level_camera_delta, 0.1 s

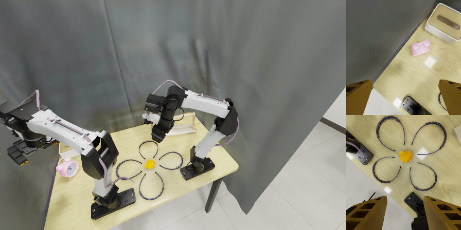R -64 525 501, -28 96 2, 40 10 91, 50. L -532 478 378, -44 89 14, 47 9 88, 94. Camera 787, 0 62 79, 100 0 0

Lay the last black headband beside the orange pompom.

done
